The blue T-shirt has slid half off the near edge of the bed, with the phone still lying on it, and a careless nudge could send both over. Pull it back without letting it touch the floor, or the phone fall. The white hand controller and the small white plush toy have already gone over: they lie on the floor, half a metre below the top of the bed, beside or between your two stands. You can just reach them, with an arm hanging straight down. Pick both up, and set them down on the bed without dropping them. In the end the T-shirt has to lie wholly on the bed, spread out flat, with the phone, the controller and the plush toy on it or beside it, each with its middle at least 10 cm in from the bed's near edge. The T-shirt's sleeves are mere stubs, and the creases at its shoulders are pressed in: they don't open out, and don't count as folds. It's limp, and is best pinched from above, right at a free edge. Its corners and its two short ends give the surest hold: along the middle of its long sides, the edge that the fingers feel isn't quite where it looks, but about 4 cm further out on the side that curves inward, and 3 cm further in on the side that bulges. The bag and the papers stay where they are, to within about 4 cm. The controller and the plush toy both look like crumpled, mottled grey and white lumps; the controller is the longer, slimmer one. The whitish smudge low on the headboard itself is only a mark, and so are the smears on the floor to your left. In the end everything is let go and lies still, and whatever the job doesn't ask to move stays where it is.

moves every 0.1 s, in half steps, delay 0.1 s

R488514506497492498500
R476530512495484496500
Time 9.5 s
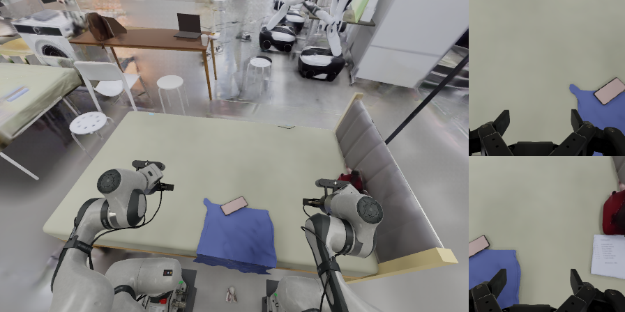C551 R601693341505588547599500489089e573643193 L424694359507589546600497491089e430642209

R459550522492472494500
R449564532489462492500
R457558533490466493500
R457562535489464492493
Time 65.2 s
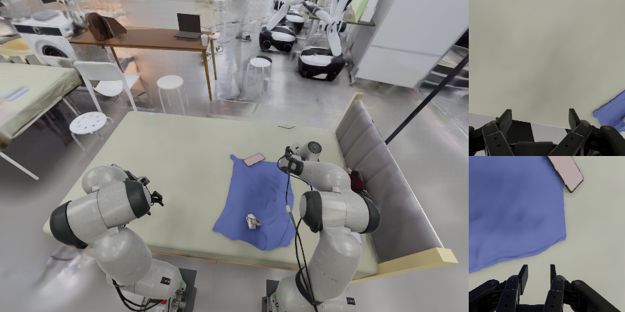C551 R606745432502593537519463591035e584631305 L398761355546587481581468550084e420620299

L438514435504492498500
L451512445506494499500
L452512440506494499500
L450514436507496500500
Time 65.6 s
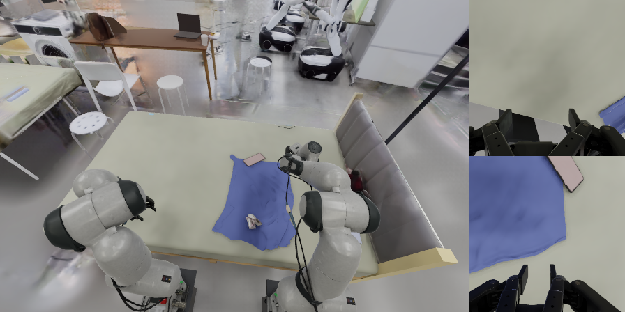C551 R606745432502593537519463591035e584631305 L390762348547586483578468555084e418620298

L443514429507494500500
L455514443507496500500
L455514440509496501500
L451516438508496503500
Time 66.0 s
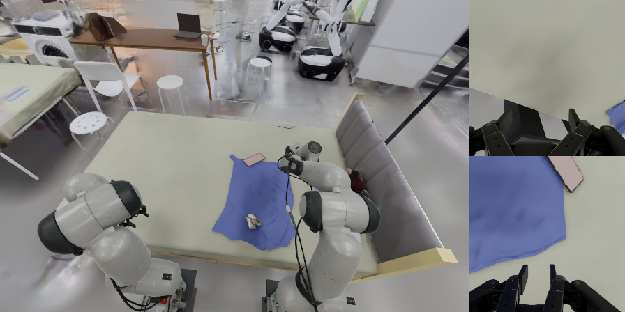C551 R606745432502593537519463591035e584631305 L382763339548586484575468558084e415619296

L444518430508496503500
L455516443508498503500
L452518440509496504495
L450520436509496504495
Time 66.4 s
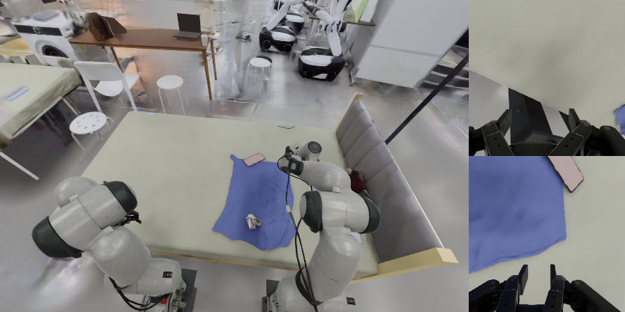C551 R606745432502593537519463591035e584631305 L374764330548587487573468560082e413620295

L443522429506496505500
L455518440508498503500
L452518440506498505500
L447520437506498505500
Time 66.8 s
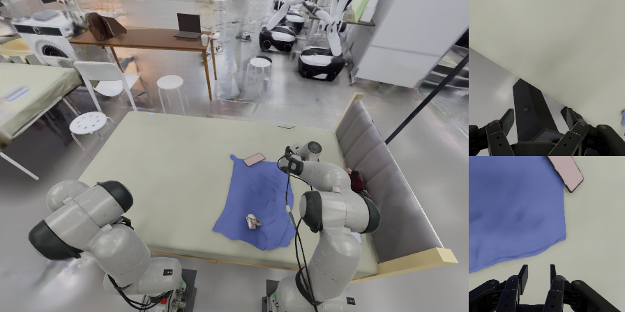C551 R606745432502593537519463591035e584631305 L367765322548587489571468562078e411620295

L439520431506496505500
L448518442506498505500
L443518442506496505500
L441520442505496506500
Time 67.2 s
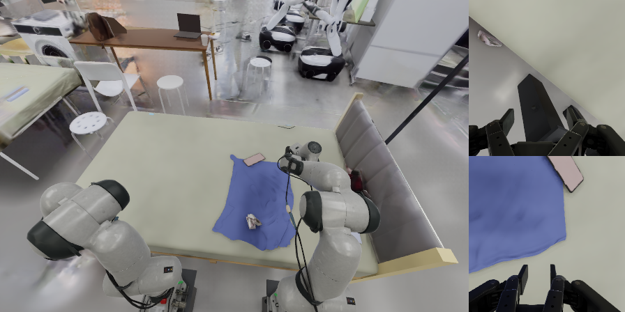C551 R606745432502593537519463591035e584631305 L360767313548587491570469565078e408621296

L433524436507494507500
L445522450508496506500
L446530448510494507495
L444538447510492507495
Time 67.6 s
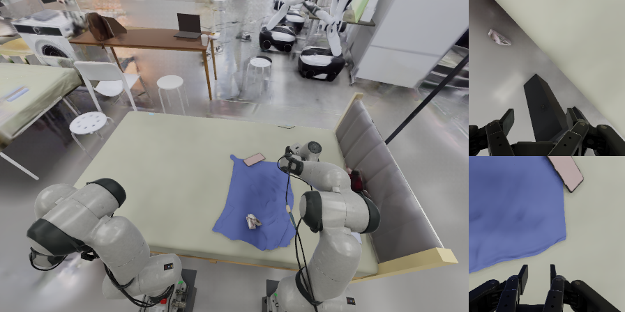C551 R606745432502593537519463591035e584631305 L353769304547588493568469567078e404623299

L440546439511488508500
L451540452510492507500
L454550452511490508500
L454560454513488509500
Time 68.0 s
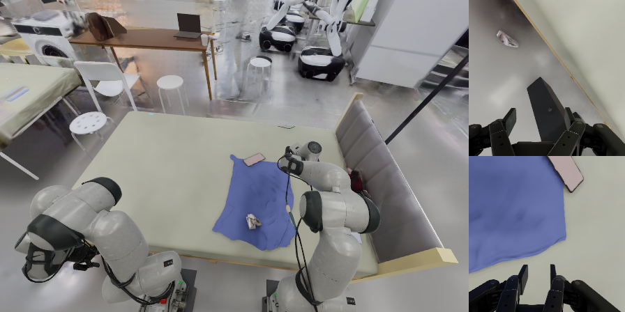C551 R606745432502593537519463591035e584631305 L346773294545589499564468570073e398627302

L453570449513486512500
L461558455512490511500
L467566457512488511500
L469574460515486513500
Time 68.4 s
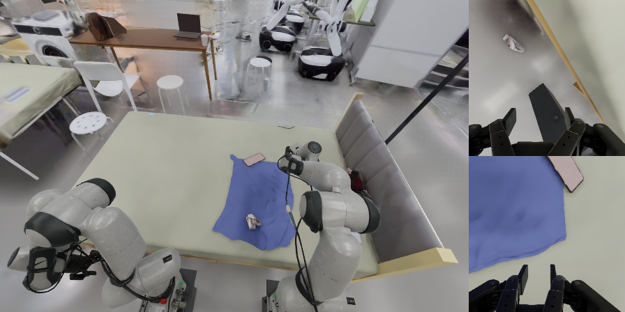C551 R606745432502593537519463591035e584631305 L342780288543590505560467573073e391632304

L469586458517484515500
L475572462513488512500
L481576461513486512500
L482582467514484515500
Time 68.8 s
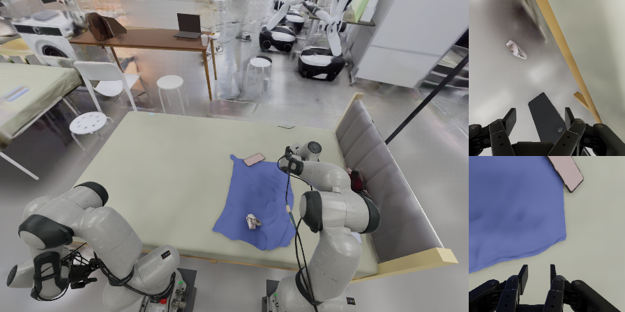C551 R606745432502593537519463591035e584631305 L339791282539591516554464576073e382638304

L485594467517482517500
L488576469514486515500
L492580467512486514500
L492584470513484517500
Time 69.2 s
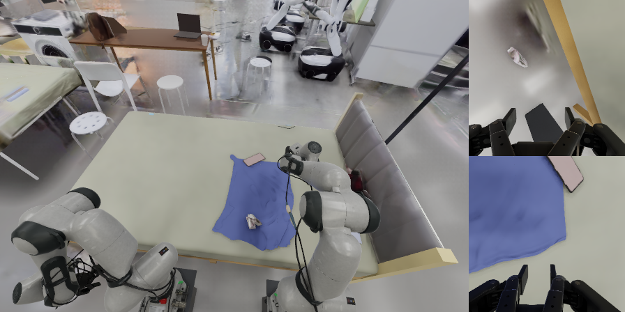C551 R606745432502593537519463591035e584631305 L339802280533591525550460577073e374644302

L495594469514480518500
L497578470511484515500
L499582467509484514500
L498586469508484516500
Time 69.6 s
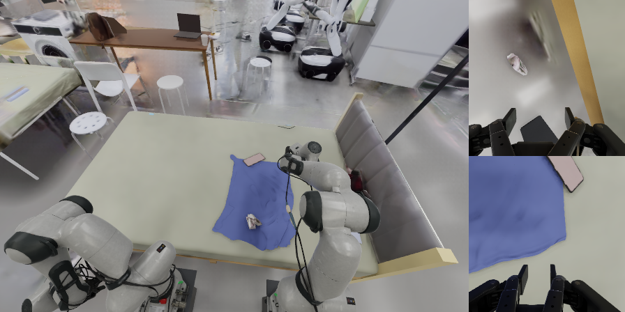C551 R606745432502593537519463591035e584631305 L340813278526590536544456578073e366652297

L498596469510480517500
L501580468507484515500
L502586470504484515500
L500590473502482514500
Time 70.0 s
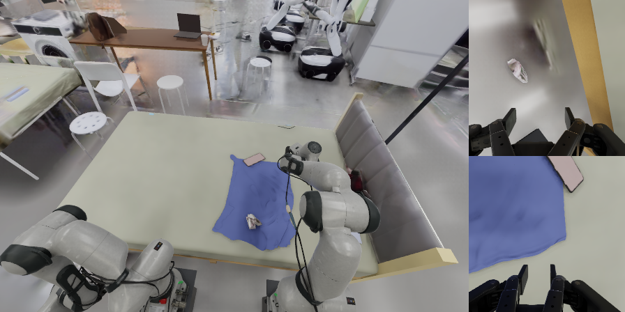C551 R606745432502593537519463591035e584631305 L340825276518588545538452579073e358662291

L502598477504478515500
L503582475501482513500e466564458
L505588476499480512500
L502590480496478512500
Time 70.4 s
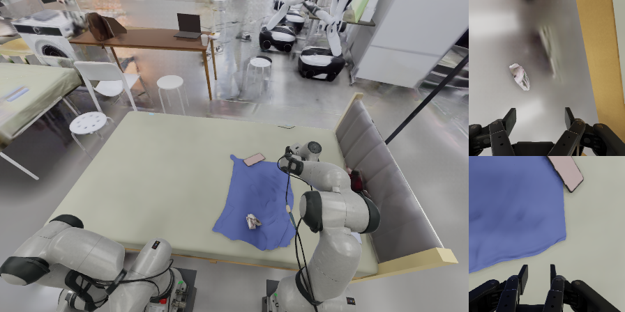C551 R606745432502593537519463591035e584631305 L341837276509586550532450580073e353671287

L503600482493476513500
L507582480493482510500
L509588484490480507500
L509592487489478509500
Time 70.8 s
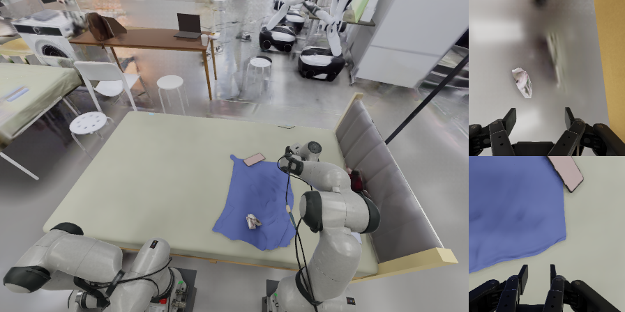C551 R606745432502593537519463591035e584631305 L341849278500585552525449583073e350682283

L509600491487474508500
L512582487488480506500
L514586488485480504500
L513588489482476504500
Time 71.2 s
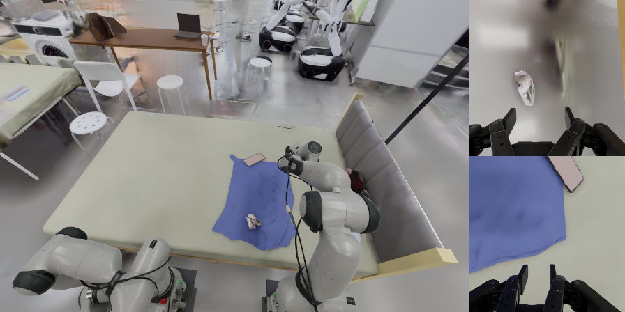C551 R606745432502593537519463591035e584631305 L341859281492585551517450585073e348690283

L511596495479472505500
L515580493482480504500
L519584494482480501500
L519586491480478500500
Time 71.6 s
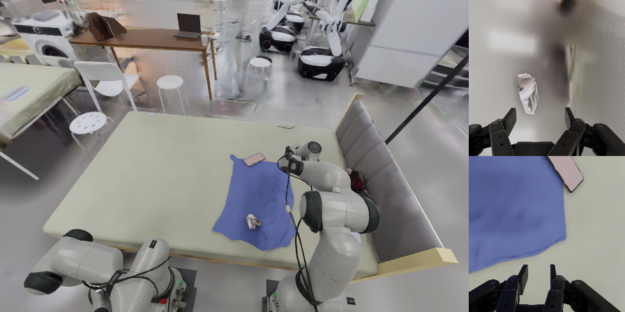C551 R606745432502593537519463591035e584631305 L340871285482587547506453588073e349701284

L519588491480478500500
L520582492480480500500
L523574489480484498500
L523564485480488498500
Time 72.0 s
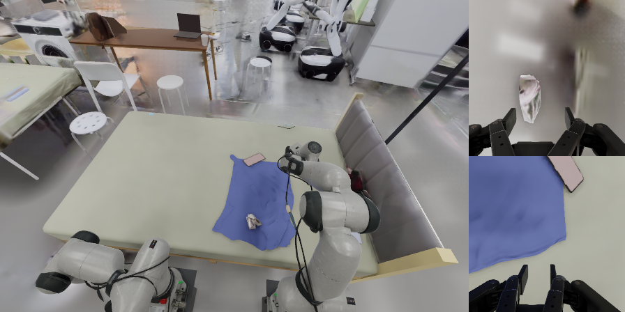C551 R606745432502593537519463591035e584631305 L340882288475587541495456590073e350710285

L523552482482490497500
L522544479482492497500
L524536478484494495500
L524532478484496495500
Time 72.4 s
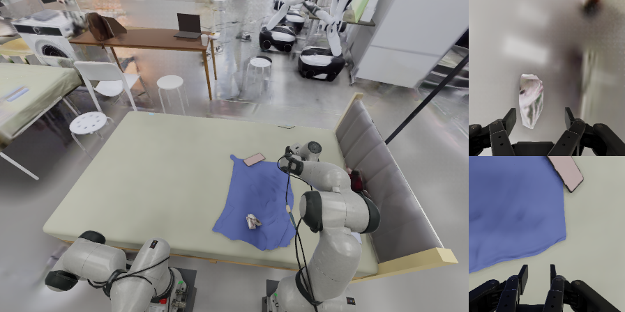C551 R606745432502593537519463591035e584631305 L340887290472588538490458590073e352716287

L524530478484496495500
L525528479484496495500
L526528477484496495500
L528522476484498495500e504516495
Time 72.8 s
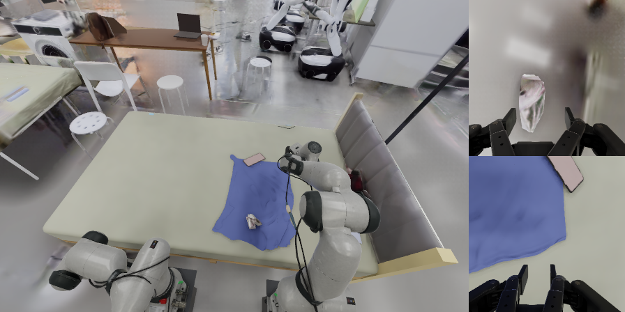C551 R606745432502593537519463591035e584631305 L340890291470588536487459590073e352718287

L529518474485500494500e502510494
L527512473486502495500
L524508470486502495500
L525506469486502495500
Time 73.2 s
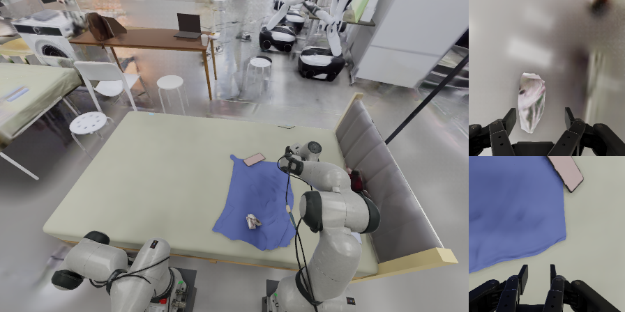C551 R606745432502593537519463591035e584631305 L340892292470589535487460591073e353720288

L525506469486500495500
L523506475491500496500
L516502485495500496500
L509500491
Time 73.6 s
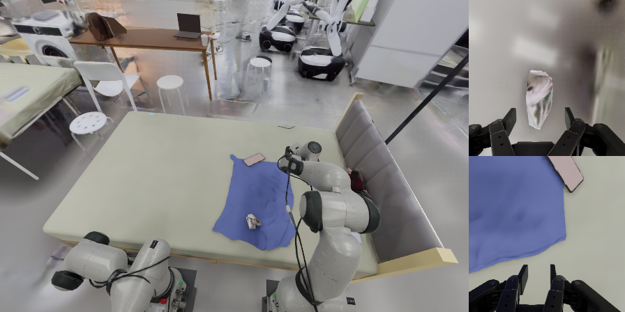C551 R606745432502593537519463591035e584631305 L342893289472591531487464592073e353720287

L504498495
hold
L500498503
L500498503
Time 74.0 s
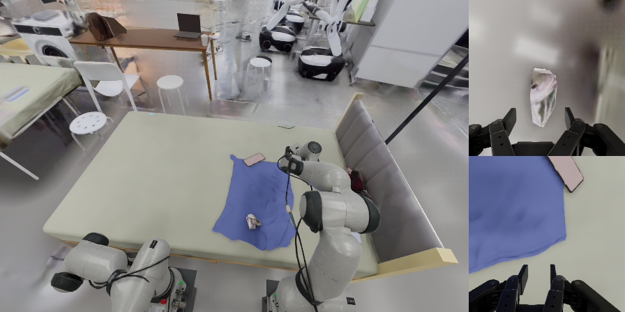C551 R606745432502593537519463591035e584631305 L343893287472591530486465593073e353720286

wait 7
L493510507
L483524513
L483524513
L482534514
L485538514
L486542512
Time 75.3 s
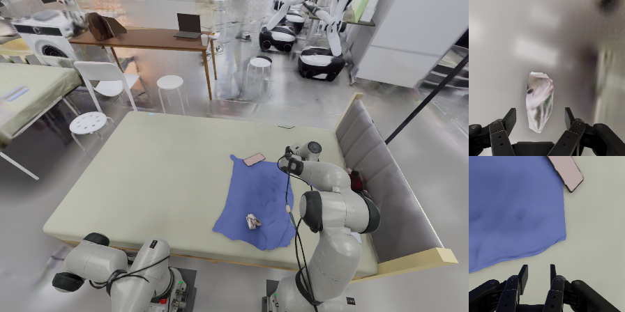C551 R606745432502593537519463591035e584631305 L340894289472591530487465593073e353722286

L490538510
L493536510
L496536509
L496534509
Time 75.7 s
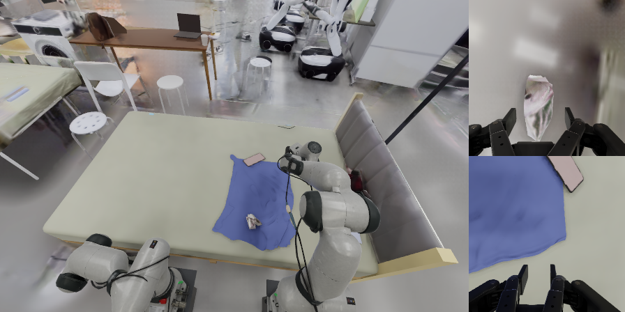C551 R606745432502593537519463591035e584631305 L338897290471591530487465593073e354725286

L497530508
L497530508
L499532509e511530491
L500528507e510526490
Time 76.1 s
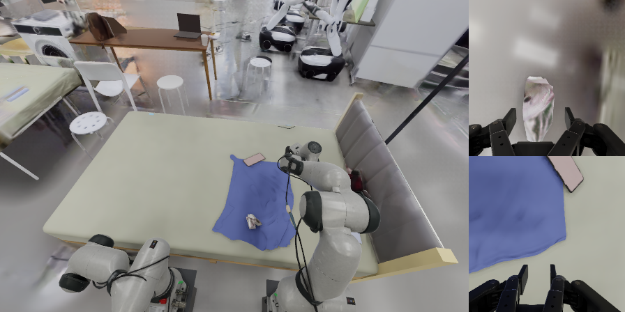C551 R606745432502593537519463591035e584631305 L337900291472591530487465593073e355727286

L501524506
L499520502
L501518498
L500516497
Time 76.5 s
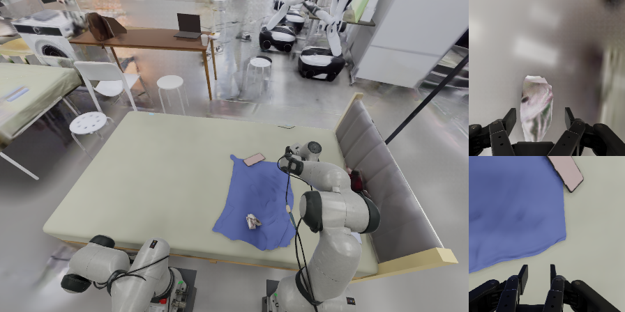C551 R606745432502593537519463591035e584631305 L337901292472591530487465593073e356729286

L501512498
L500508500
L502504504
L505502504
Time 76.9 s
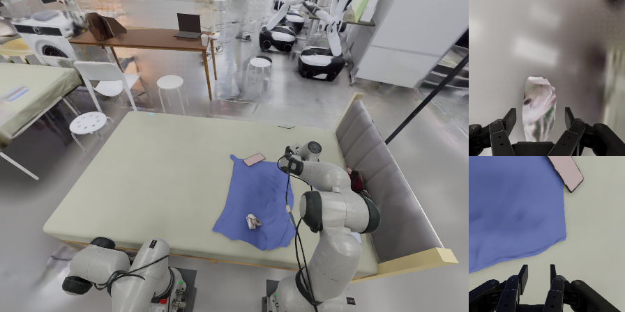C551 R606745432502593537519463591035e584631305 L337902291472591531486465593073e356730285

L506502502
L504502501
hold
hold
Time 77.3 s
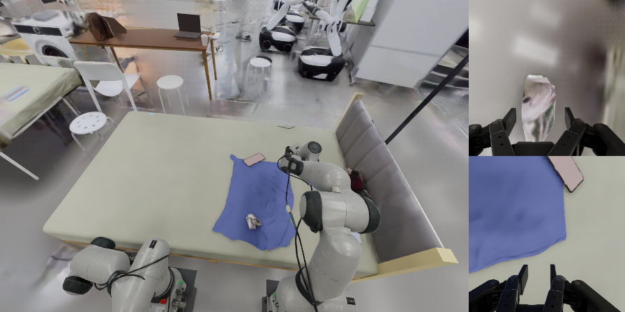C551 R606745432502593537519463591035e584631305 L338903292473591531486465593073e357731285

hold
hold
hold
hold
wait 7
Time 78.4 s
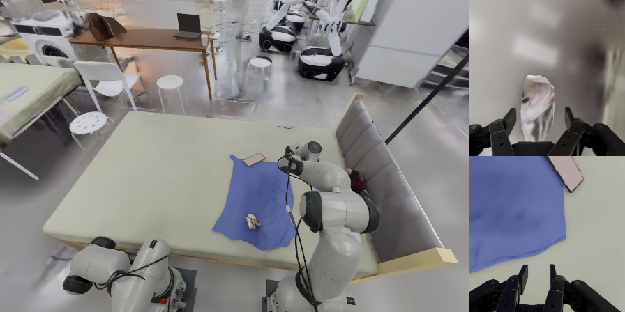C551 R606745432502593537519463591035e584631305 L337903292473591531486465593073e357731285

hold
hold
hold
L503498500500500500460
L502498501500500500460
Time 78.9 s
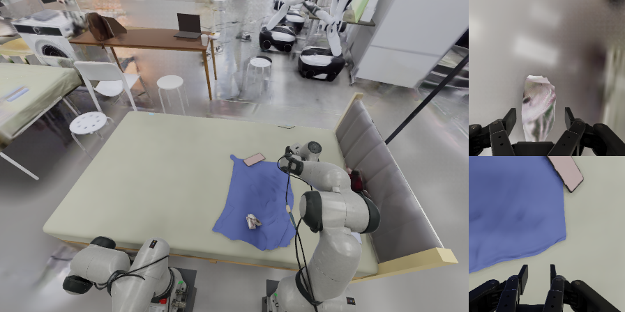C551 R606745432502593537519463591035e584631305 L337903292473591531486465593072e357731285

L500498500500500500460
L499498502500500500460
L500500500500500500460
L500494500500500500460
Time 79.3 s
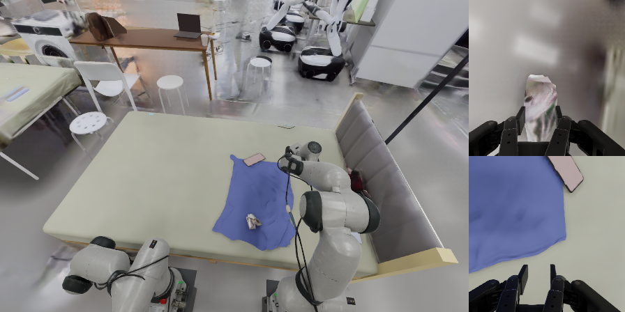C551 R606745432502593537519463591035e584631305 L338902291473591530486465593046e356730285

L499496502502500501460
L499496502502500501460
L497496500
L496496502
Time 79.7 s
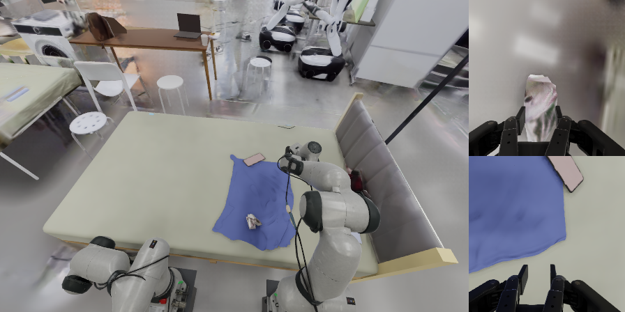C551 R606745432502593537519463591035e584631305 L338902291473591530486465593046e356730285

L496498502
L496498502
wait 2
L500480500
L500458500
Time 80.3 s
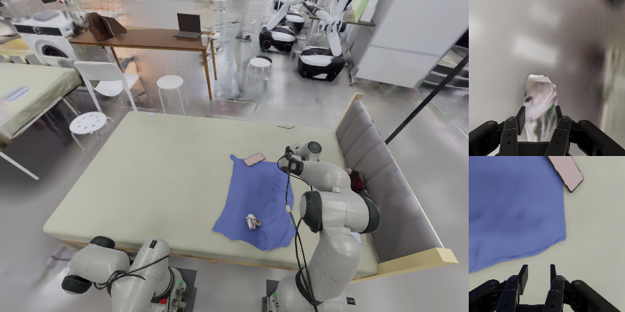C551 R606745432502593537519463591035e584631305 L338901292473591531486464592046e356728285

L500436500
L498418499
L498434499
L498454499
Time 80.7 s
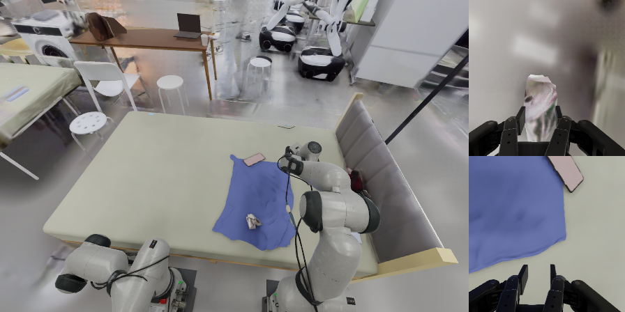C551 R606745432502593537519463591035e584631305 L338893292473591531486464592046e353722286

L501474498
L502490497
hold
hold
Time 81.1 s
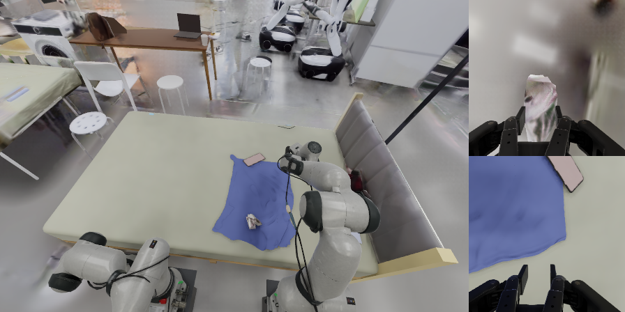C551 R606745432502593537519463591035e584631305 L338890292474591532486464592046e352718286

L495500496
L494500498
L496500499
hold
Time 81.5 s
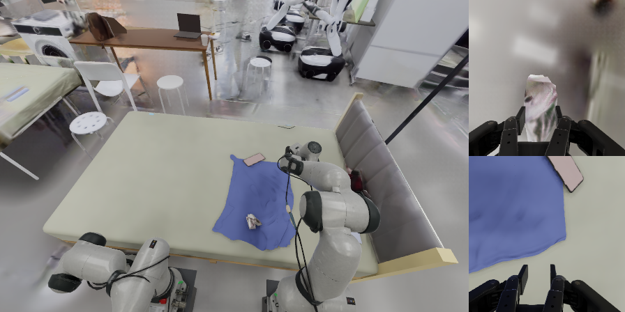C551 R606745432502593537519463591035e584631305 L338890291473591531487465593046e352718285

L498500503
L499502504
L499502504
L499502504
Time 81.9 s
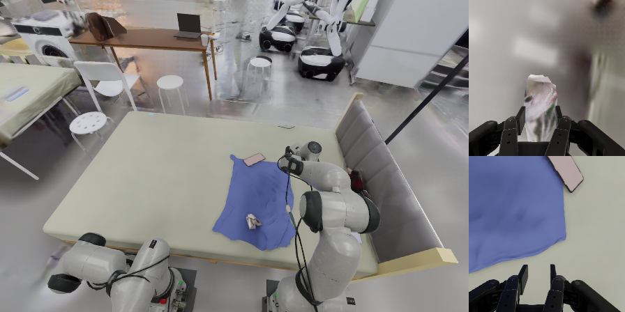C551 R606745432502593537519463591035e584631305 L338890291473591531487464593046e352718285

hold
hold
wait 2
L499474494
L498448489
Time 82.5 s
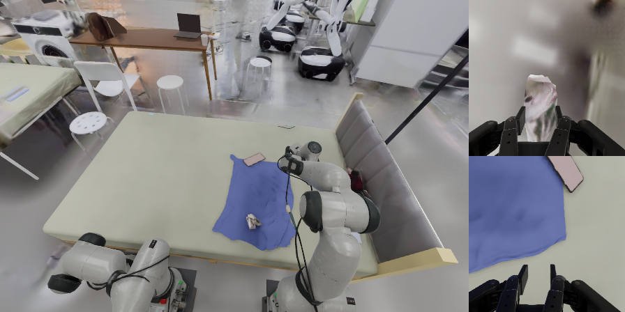C551 R606745432502593537519463591035e584631305 L337890292472591531487464592046e351716285

L500402483
L502362477
L504332478500506500490e484332505
L505316479503510500490e494316508
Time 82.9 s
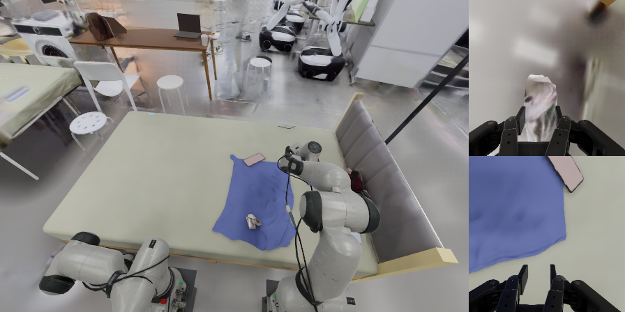C551 R606745432502593537519463591035e584631305 L336878289472591530486465593046e349706284

L511356488504510501490
L517356497507516500490
L519352504507520500490
L517338510510526500490
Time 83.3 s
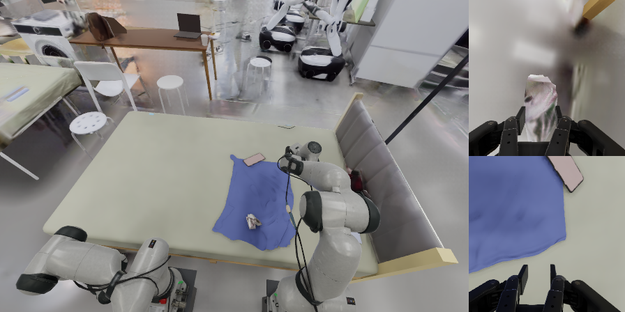C551 R606745432502593537519463591035e584631305 L335858287473591532493465593046e349685283

L511324513512530501490
L508314516513530502490e558326502
L510358510512520501490e550366506
L513356512512520501490
